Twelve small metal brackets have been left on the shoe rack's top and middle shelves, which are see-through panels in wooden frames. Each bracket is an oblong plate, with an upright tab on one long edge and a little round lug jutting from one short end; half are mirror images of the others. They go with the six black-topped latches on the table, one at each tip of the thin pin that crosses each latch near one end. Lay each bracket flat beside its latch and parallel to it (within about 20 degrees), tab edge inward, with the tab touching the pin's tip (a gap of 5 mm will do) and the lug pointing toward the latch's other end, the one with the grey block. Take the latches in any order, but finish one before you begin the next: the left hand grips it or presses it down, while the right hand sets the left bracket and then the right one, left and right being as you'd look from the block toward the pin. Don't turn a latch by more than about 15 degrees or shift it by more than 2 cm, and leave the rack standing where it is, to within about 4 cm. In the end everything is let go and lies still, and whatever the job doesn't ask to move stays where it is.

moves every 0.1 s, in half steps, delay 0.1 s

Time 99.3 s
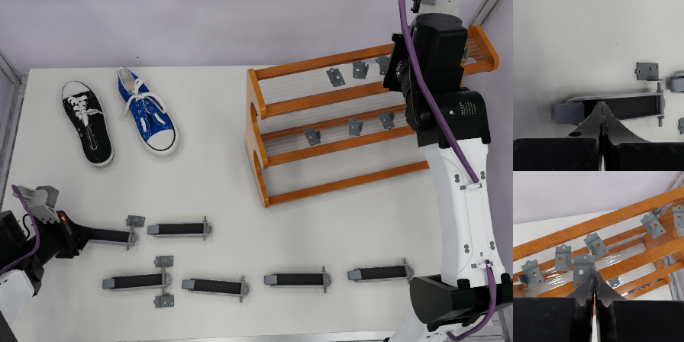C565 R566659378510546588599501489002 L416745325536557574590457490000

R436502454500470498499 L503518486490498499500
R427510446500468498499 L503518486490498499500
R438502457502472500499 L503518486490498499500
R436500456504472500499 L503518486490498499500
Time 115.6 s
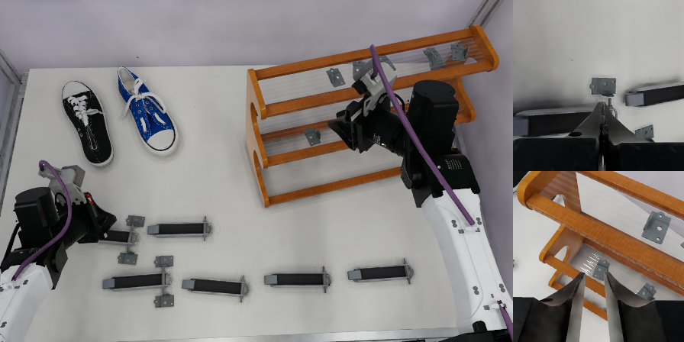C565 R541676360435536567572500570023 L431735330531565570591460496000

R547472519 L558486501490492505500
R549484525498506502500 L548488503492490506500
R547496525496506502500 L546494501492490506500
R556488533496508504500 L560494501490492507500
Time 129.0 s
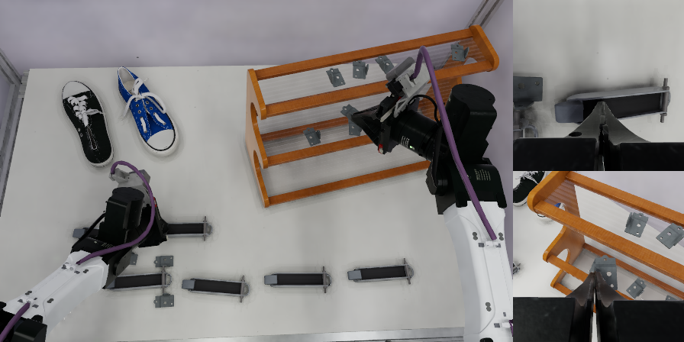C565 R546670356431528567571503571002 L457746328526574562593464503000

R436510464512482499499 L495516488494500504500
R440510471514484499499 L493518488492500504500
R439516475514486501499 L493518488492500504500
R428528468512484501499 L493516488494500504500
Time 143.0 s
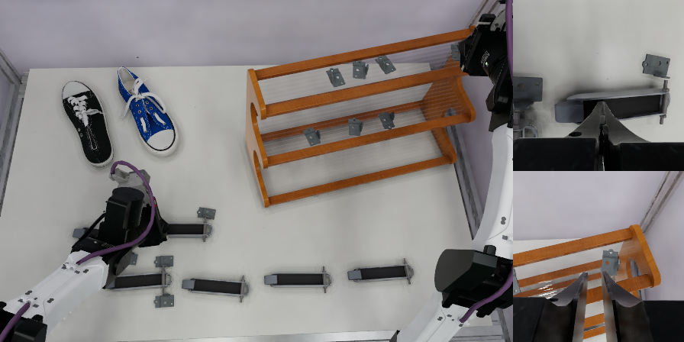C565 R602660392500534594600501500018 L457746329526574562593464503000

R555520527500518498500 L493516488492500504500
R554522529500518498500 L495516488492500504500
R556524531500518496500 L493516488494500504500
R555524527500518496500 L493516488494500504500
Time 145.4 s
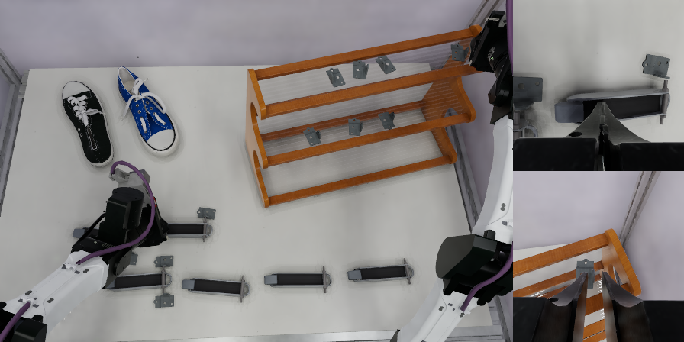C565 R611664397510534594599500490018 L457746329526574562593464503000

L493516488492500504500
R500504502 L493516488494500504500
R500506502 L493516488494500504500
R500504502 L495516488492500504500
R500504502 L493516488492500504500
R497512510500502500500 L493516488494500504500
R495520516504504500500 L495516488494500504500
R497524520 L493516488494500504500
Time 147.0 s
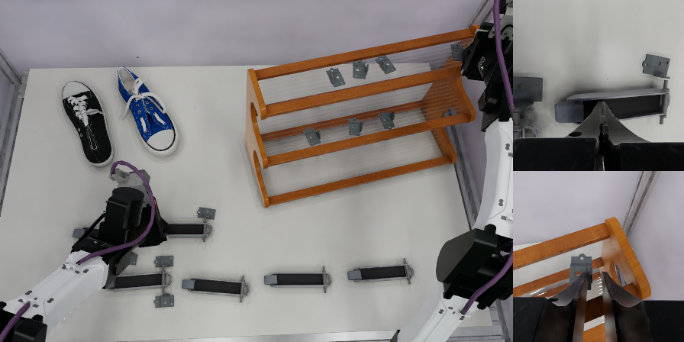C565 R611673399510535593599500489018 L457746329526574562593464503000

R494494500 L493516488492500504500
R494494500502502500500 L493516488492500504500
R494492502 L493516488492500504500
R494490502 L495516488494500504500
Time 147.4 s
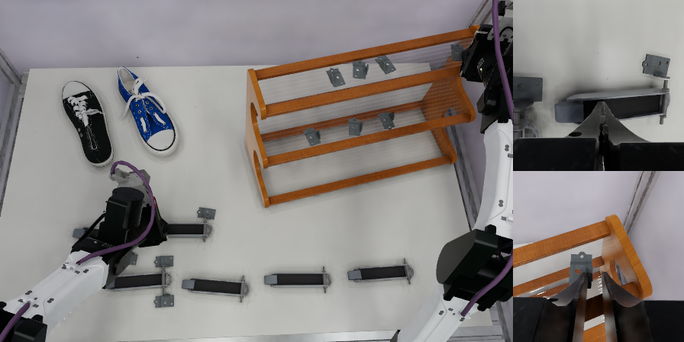C565 R611674399510535593599500489018 L457746329526574562593464503000

R494490502 L495516488494500504500
R494490502 L493516488494500504500
R494490502 L493516488492500504500
R494490502 L493516488492500504500
R494490502 L495516488494500504500
R494490500 L495516488494500504500
R496490500 L493516488494500504500
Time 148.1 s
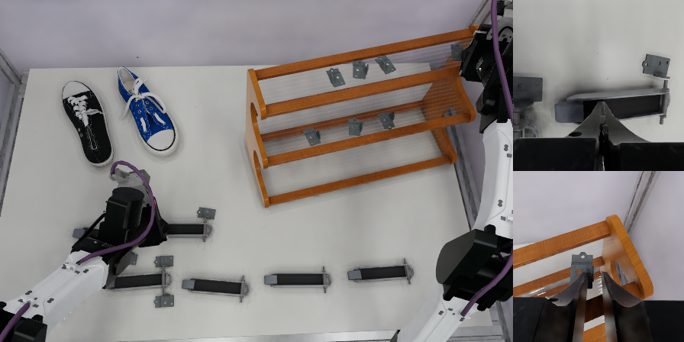C565 R611674399510535593599501489018 L457746329526574562593464503000

R500490500 L493516488494500504500
R502490498 L493516488492500504500
R500490498 L493516488492500504500
R500490498 L495516488494500504500
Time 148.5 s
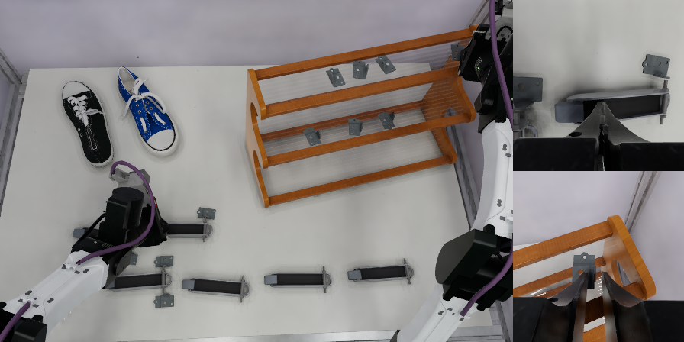C565 R610674399511535593599501488018 L457746329526574562593464503000

R500492500 L493516488494500504500
R500496500 L493516488494500504500
L493516488492500504500
L493516488492500504500
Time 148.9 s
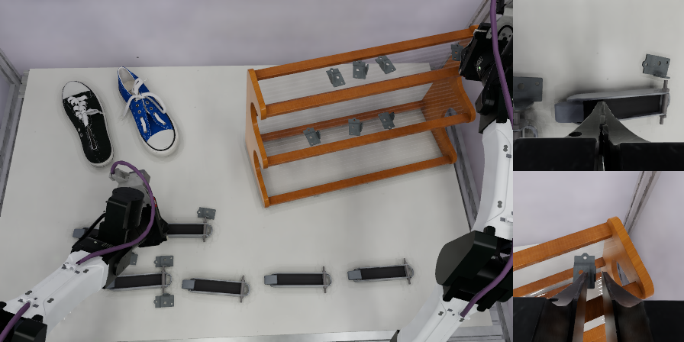C565 R610673399511534593599500488018 L457746329526574562593464503000

L495516488494500504500
R500500502500500500482 L495516488494500504500
R500500502500500500482 L493516488494500504500
R502500500500500500489 L493516488492500504500
L493516488494500504500
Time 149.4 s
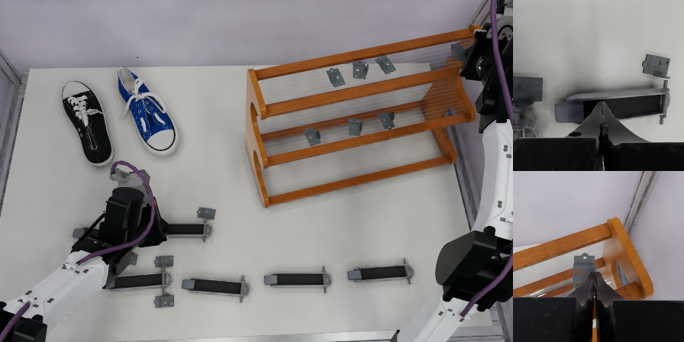C565 R610672399511534593599500488002 L457746329526574562593464503000

L495516488494500504500
L495516488492500504500
R500494500 L493516488494500504500
R500484500 L493516488494500504500
R500470500 L493516488492500504500
R500468500 L493516488492500504500
R500478500492500502499 L495516488494500504500
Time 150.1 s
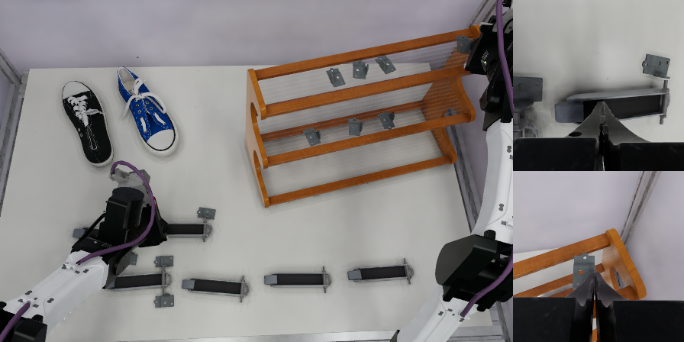C565 R610664398511529595599500488002 L457746329526574562593464503000

R502498502486500503499 L493516488494500504500
R502528504480500505499 L493516488492500504500
R502546504476500507499 L493516488492500504500
R502564504476500507499 L493516488492500504500
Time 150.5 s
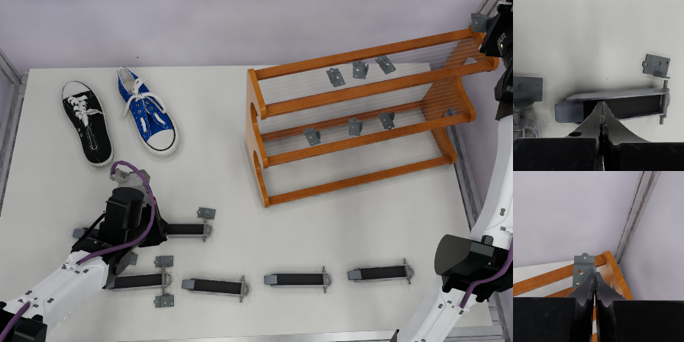C565 R610650397512523597599499488002 L457746329526574562593464503000

R504570506478500507499 L495516488494500504500
R504572508478500505499 L493516488494500504500
R503568510482500505499 L493516488494500504500
R505564510482500505499 L493516488492500504500
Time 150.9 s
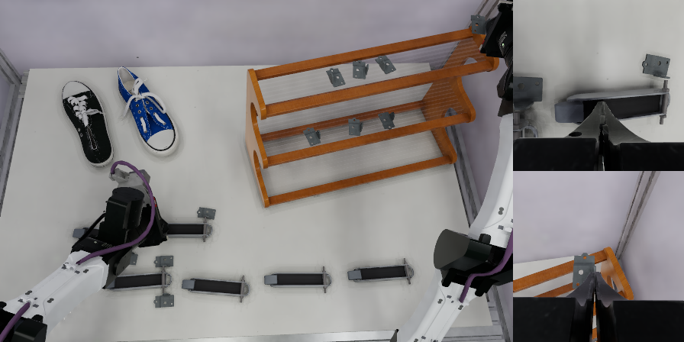C565 R610651396511527596599499488002 L457746329526574562593464503000

R505560512484500503499 L493516488492500504500
R505554512486500503499 L495516488494500504500
R503540510490500501499 L495516488494500504500
R502520504 L493516488494500504500
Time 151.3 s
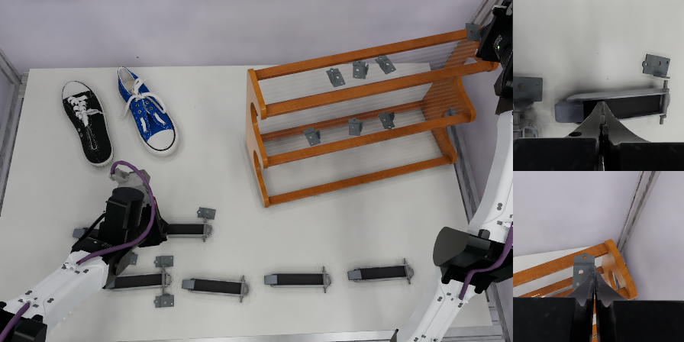C565 R610657398511533594599500488002 L457746329526574562593464503000

L493516488492500504500
R500496498 L493516488492500504500
R500494498 L493516488492500504500
R500490498 L493516488494500504500
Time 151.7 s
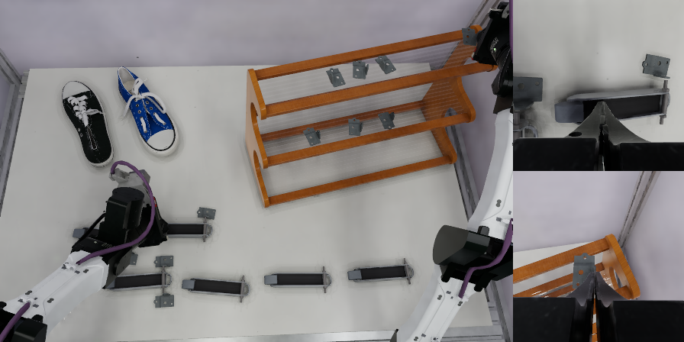C565 R610661398511535593599501488002 L457746329526574562593464503000

R500484498 L493516488492500504500
R500478498506500498499 L493516488492500504500
R500480498 L493516488494500504500
R500480498 L495516488494500504500
R500480498 L495516488494500504500
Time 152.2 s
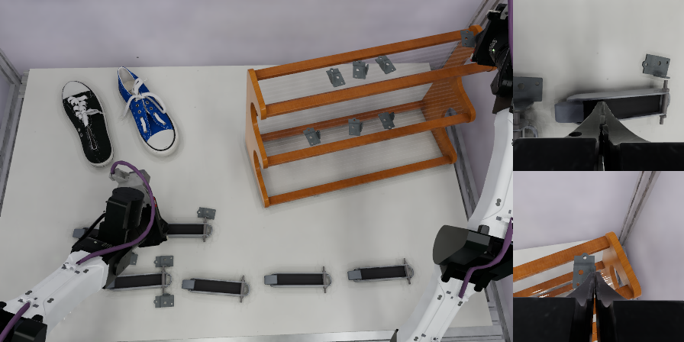C565 R610661398511536593599501488002 L457746329526574562593464503000

R500482496 L493516488492500504500
R500484496 L493516488494500504500
R498486496 L493516488492500504500
R485484487502492498499 L493516488494500504500
R471482480502486498499 L493516488492500504500
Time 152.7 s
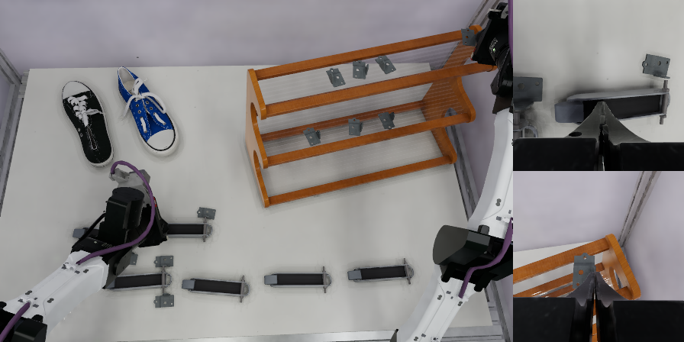C565 R610661398511535593599501488002 L457746329526574562593464503000

R448488463500476498499 L493516488494500504500
R426496454496468500499 L495516488494500504500
R428506462496468500499 L495516488494500504500
R422508464496466500499 L493516488492500504500
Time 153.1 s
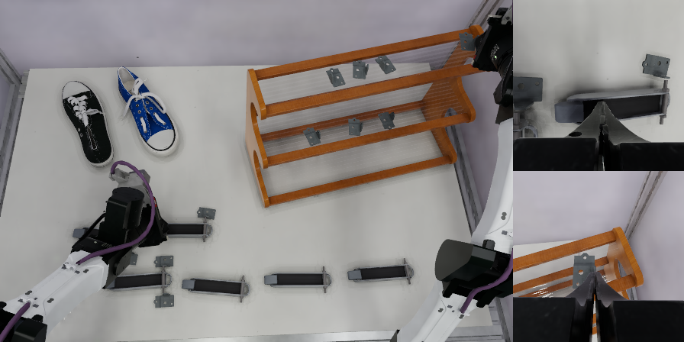C565 R606657392505534594600499495002 L457746329526574562593464503000

R420522460494464500499 L493516488494500504500
R415534451492462502499 L495516488492500504500
R430530464492470502499 L493516488494500504500
R428524462496470502499 L493516488494500504500
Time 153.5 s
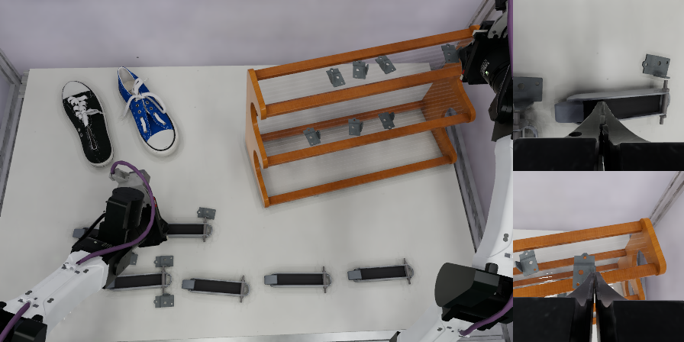C565 R596657384493536593600499508002 L457746329526574562593464503000

R426524462496468502499 L493516488492500504500
R417542449492466502499 L493516488492500504500
R430536462494470502499 L493516488494500504500
R428536462496470502499 L493516488494500504500
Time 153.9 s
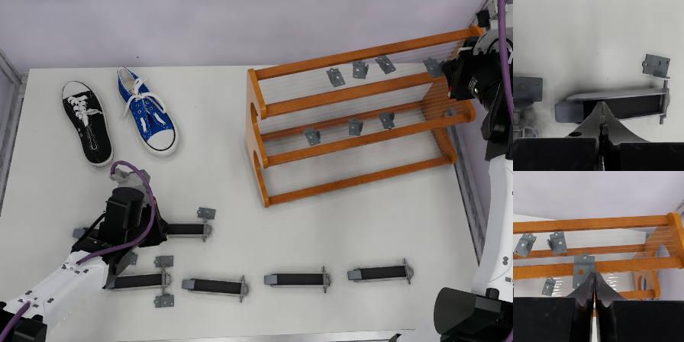C565 R587657376482536592598499519002 L457746329526574562593464503000

R426538464496468502499 L493516488494500504500
R416552457494466502499 L493516488494500504500
R430546468494470502499 L493516488494500504500
R428546468494468502499 L493516488494500504500
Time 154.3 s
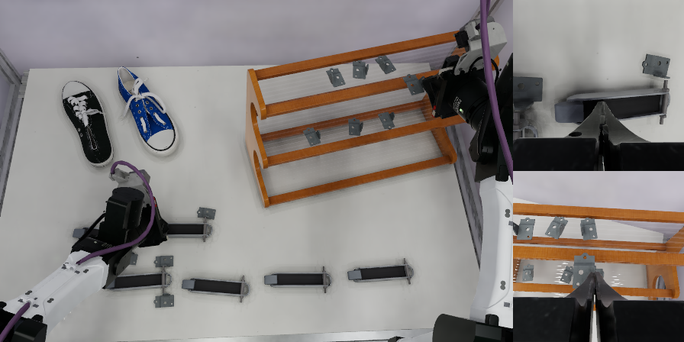C565 R577660369472535589595499531002 L457746329526574562593464503000

R426548470496468502499 L493516488492500504500
R416562463494466502499 L495516488492500504500
R427556472494470502499 L495516488494500504500
R427552474494470502499 L493516488494500504500
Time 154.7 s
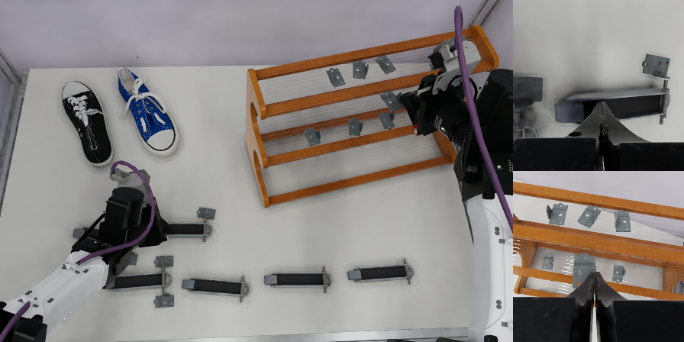C565 R567664363461535585591498542002 L457746329526574562593464503000

R427552476496470502499 L493516488494500504500
R416568469494466502499 L493516488492500504500
R429562474494470502499 L495516488492500504500
R429560474494470502499 L493516488492500504500
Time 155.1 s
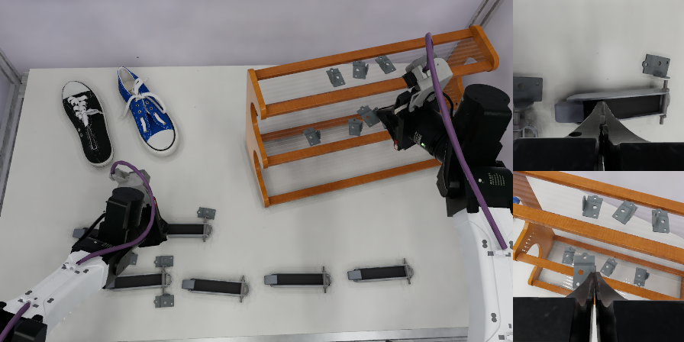C565 R558669358451535580585498553002 L457746329526574562593464503000

R429560476496470502499 L493516488494500504500
R416570467494466502499 L495516488494500504500
R429562474494470502499 L493516488492500504500
R431562474494470502499 L493516488492500504500
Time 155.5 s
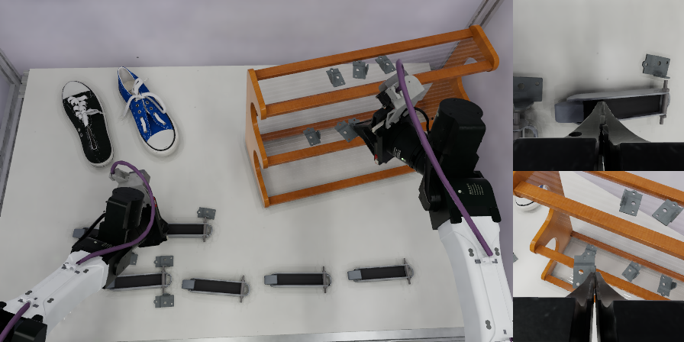C565 R548674354442535574578497563002 L457746329526574562593464503000

R431564474496470502499 L493516488494500504500
R420574468496468502499 L495516488494500504500
R431564472494472502499 L493516488494500504500
R433562472496472502499 L493516488494500504500
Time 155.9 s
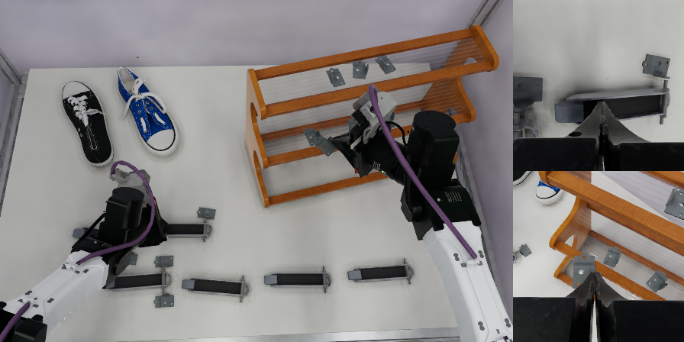C565 R539681349434534567570497571002 L457746329526574562593464503000

R433562472496472502499 L493516488492500504500
R422576464494468502499 L495516488492500504500
R434568468492472500499 L495516488494500504500
R436568468494472502499 L493516488494500504500
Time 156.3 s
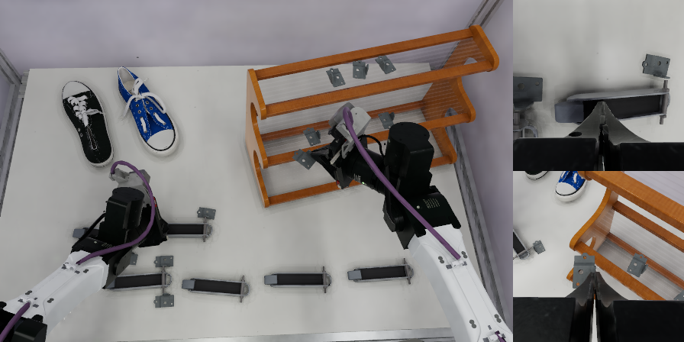C565 R530687345427533559562496579002 L457746329526574562593464503000

R434570468496472502499 L493516488494500504500
R424586462494468500499 L493516488492500504500
R436576466492472500499 L493516488492500504500
R436574468492472500499 L495516488494500504500
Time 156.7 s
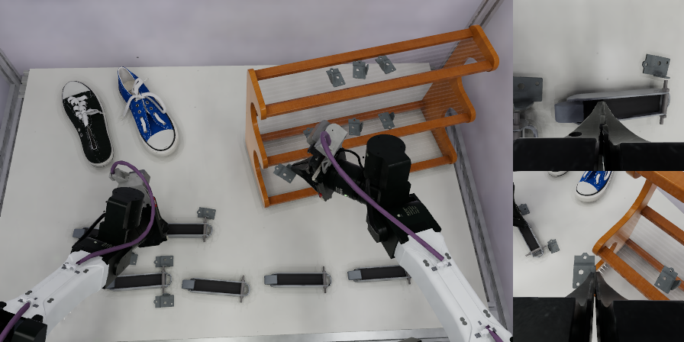C565 R521693341420532551553495585002 L457746329526574562593464503000

R436580468492472500499 L493516488494500504500
R424594460490468497499 L493516488494500504500
R438588463488472497499 L493516488494500504500
R438584463488472497499 L493516488492500504500
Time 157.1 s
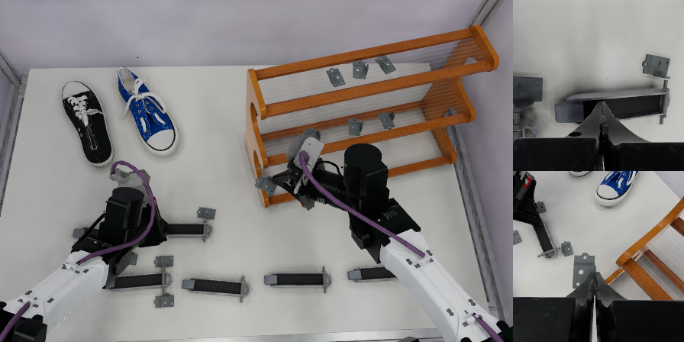C565 R512699337415531542543494590002 L457746329526574562593464503000

R438582461492472498499 L495516488494500504500
R426588454492468498499 L495516488494500504500
R440586457490472497499 L493516488494500504500
R444586457488472495499 L493516488492500504500
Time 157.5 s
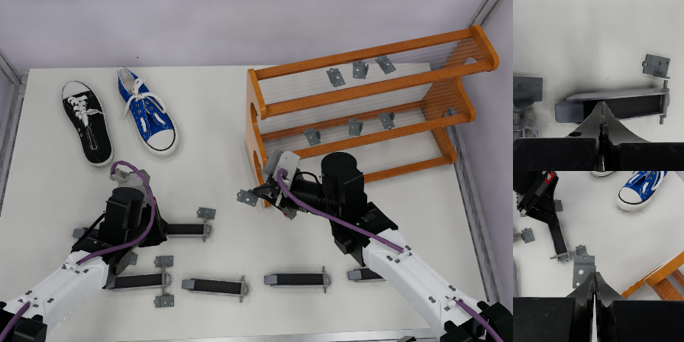C565 R503705332411530533532493594002 L457746329526574562593464503000

R444584455490472497499 L493516488492500504500
R433590446490470495499 L493516488494500504500
R447586449488474495499 L493516488494500504500
R451590447488474493499 L493516488492500504500
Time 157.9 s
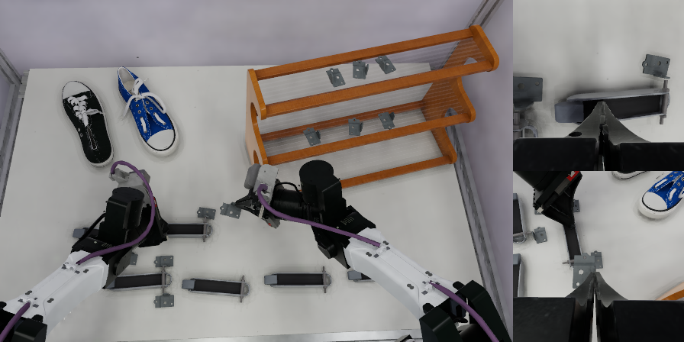C565 R494712328408530523522493597002 L457746329526574562593464503000

R455590449488474493499 L495516488494500504500
R451594445488474493499 L493516488494500504500
R461590448486476493499 L493516488494500504500
R471584452486480493499 L493516488492500504500
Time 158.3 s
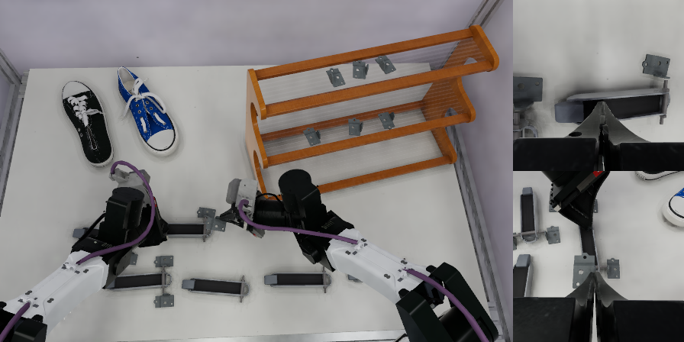C565 R487720323406531515513494599002 L457746329526574562593464503000

R478574459488482493499 L493516488494500504500
R480574459488482493499 L493516488494500504500
R482576457486484491499 L495516488494500504500
R488572459486484491499 L495516488492500504500
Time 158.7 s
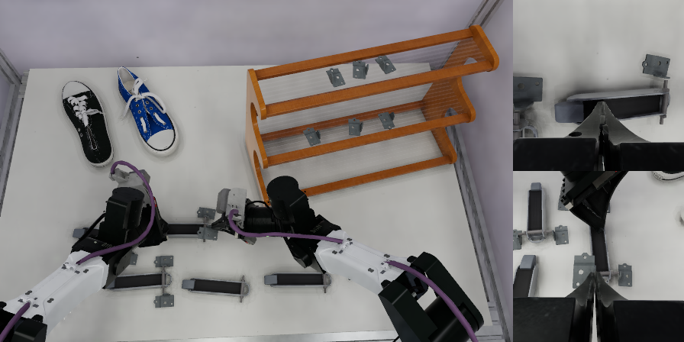C565 R482724320405531510508494599002 L457746329526574562593464503000

R494564464486488493499 L493516488494500504500
R498564466486488493499 L493516488494500504500
R500566466486488491499 L493516488492500504500
R498568464486488491499 L493516488492500504500
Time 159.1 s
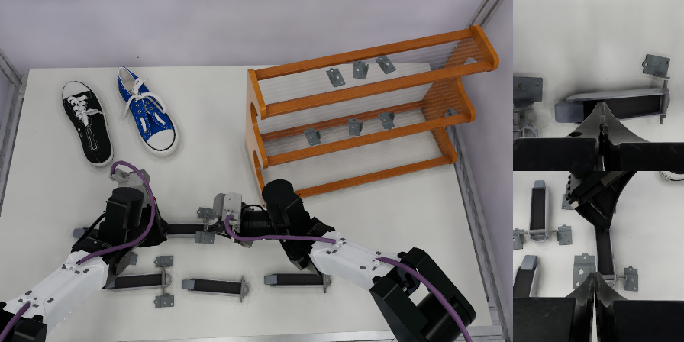C565 R481727319405531508506493600002 L457746329526574562593464503000

R498570462484488491499 L493516488494500504500
R500568464486488491499 L493516488494500504500
R502562466486490491499 L495516488494500504500
R504558468486490491499 L493516488494500504500
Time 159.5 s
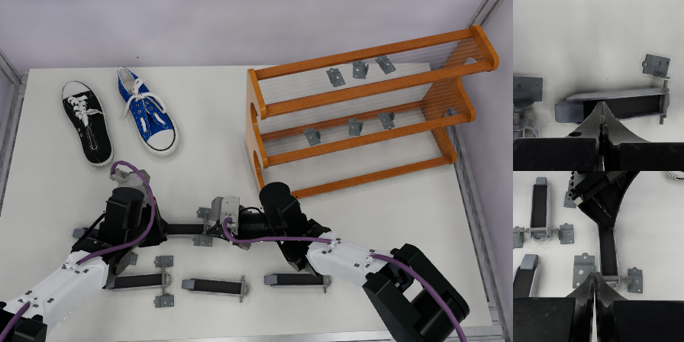C565 R480729318405531506505493600002 L457746329526574562593464503000

R504554468486490491499 L493516488492500504500
R506554468486490491499 L493516488494500504500
R506554468484492491499 L493516488494500504500
R506554468484492491499 L493516488492500504500
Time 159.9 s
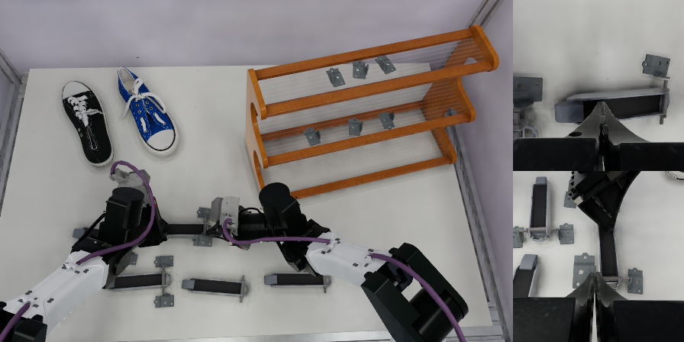C565 R480729318405531506504493600002 L457746329526574562593464503000

R506550470486492491499 L493516488492500504500
R505532480490494493499 L493516488492500504500
R503510490496496498499 L493516488494500504500
L493516488494500504500
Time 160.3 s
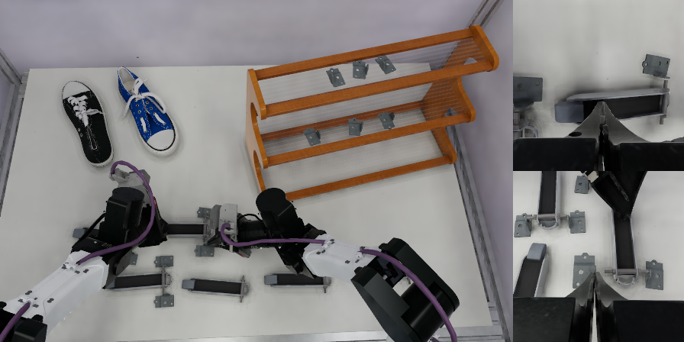C565 R480736315406534501501499600002 L457746329526574562593464503000

L493516488492500504500
L495516488492500504500
L493516488494500504500
L493516488494500504500
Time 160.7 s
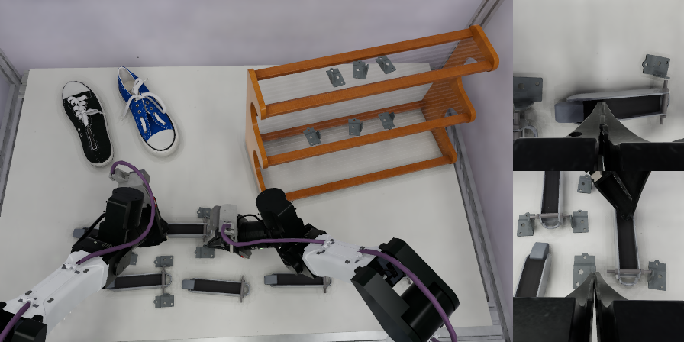C565 R480736314406534500500499600002 L457746329526574562593464503000

L493516488494500504500
R500496502 L493516488492500504500
R500496504 L493516488492500504500
R500496504 L493516488494500504500
R500496504 L493516488494500504500
R496514506 L493516488492500504500
R494530508 L493516488494500504500
R492532508502502502499 L495516488494500504500
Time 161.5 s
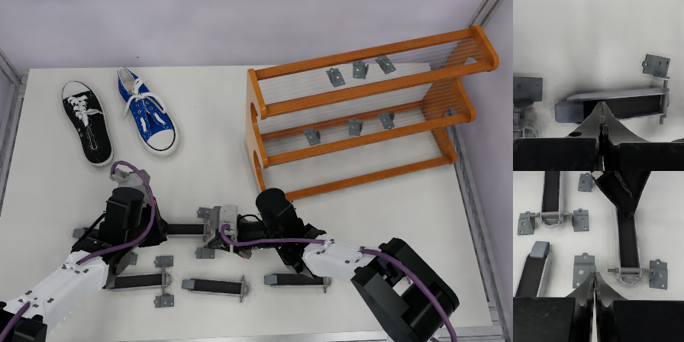C565 R480737314406535500500499600002 L457746329526574562593464503000

R492540504 L493516488492500504500
R494534502502500502499 L493516488492500504500
R494524502 L493516488494500504500
R494518504500500500499 L493516488494500504500
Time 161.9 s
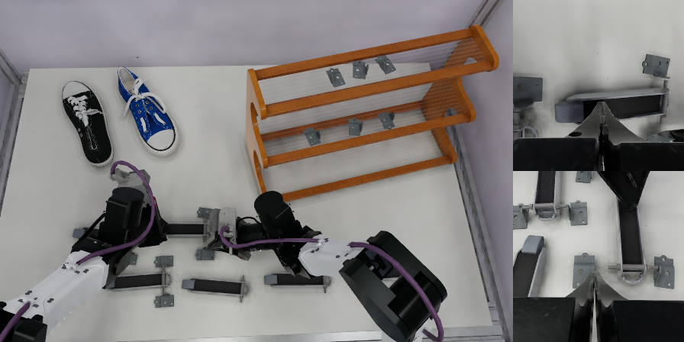C565 R480742314406535500500500600002 L457746329526574562593464503000

R494514502 L493516488494500504500
R496512506 L493516488492500504500
R497512510 L495516488492500504500
R495510514 L493516488494500504500
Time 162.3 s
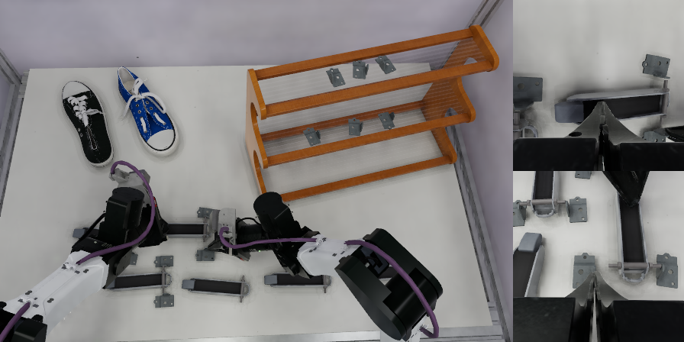C565 R480744314407536499500501600002 L457746329526574562593464503000

R495506520 L493516488494500504500
R495500526 L493516488494500504500
R494498530502502502499 L493516488492500504500
R495498524 L493516488492500504500
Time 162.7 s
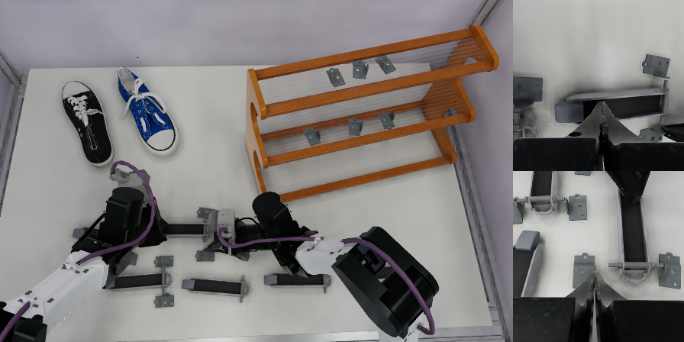C565 R480745315407536499499500600002 L457746329526574562593464503000

R497500520 L493516488494500504500
R497502514 L495516488494500504500
R497504512 L495516488494500504500
R497504514 L493516488494500504500
R497502514 L493516488492500504500
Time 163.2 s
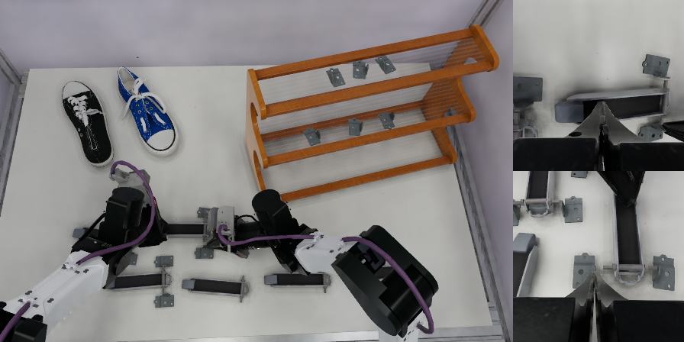C565 R479744316407536499499500600002 L457746329526574562593464503000

R499502512 L493516488492500504500
R500500506 L493516488494500504500
L493516488494500504500
L493516488494500504500
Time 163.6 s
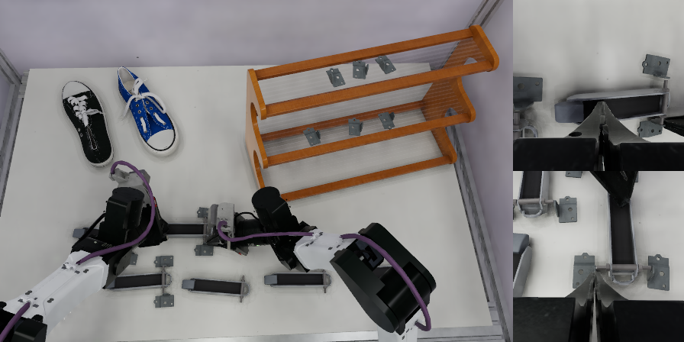C565 R479745318407536500500500600002 L457746329526574562593464503000

L493516488492500504500
L493516488492500504500
L493516488494500504500
R500502500 L493516488494500504500
R502502502 L493516488494500504500
R502502504500498500499 L493516488492500504500
R502500506500496500499 L493516488492500504500
R502498504 L495516488494500504500
R502500504 L493516488494500504500
